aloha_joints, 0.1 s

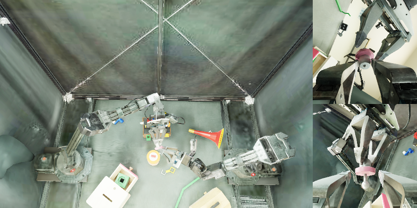R joints 16 -3 42 60 -59 18, 28 -15 270, 50 86 0, 44 -25 -86, 48. L joints 31 35 -28 -71 111 -13, 55 3 275, -96 -9 -25, -18 -47 86, 21. Camera -229 12 1245, 45 0 -89, 2 -100 1
[0.535, 0.614, -0.495, -1.242, 1.941, -0.226, 0.41, 0.285, -0.048, 0.741, 1.040, -1.028, 0.316, 0.94]

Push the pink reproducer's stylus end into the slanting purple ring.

[0.535, 0.614, -0.495, -1.242, 1.941, -0.226, 0.00, 0.268, -0.025, 0.713, 1.029, -1.016, 0.320, 0.95]
